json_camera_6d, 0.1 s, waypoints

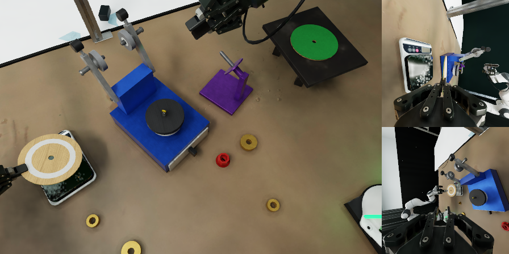R 9 -196 525, -82 53 22, 38 22 90, 30. L -418 106 655, 76 -34 55, 28 -59 -75, 5. Camera 788, 0 -43 -90
{"right": {"position": [0.009, -0.196, 0.525], "rotation": [-0.426, -0.818, 0.386, 0.381, 0.224, 0.897], "gripper": 0.030}, "left": {"position": [-0.418, 0.106, 0.655], "rotation": [-0.584, -0.729, 0.357, 0.280, -0.594, -0.755], "gripper": 0.005}}

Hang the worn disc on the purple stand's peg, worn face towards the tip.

{"right": {"position": [0.009, -0.195, 0.525], "rotation": [-0.436, -0.813, 0.386, 0.386, 0.219, 0.896], "gripper": 0.030}, "left": {"position": [-0.380, 0.077, 0.645], "rotation": [-0.567, -0.738, 0.367, 0.239, -0.573, -0.784], "gripper": 0.000}}
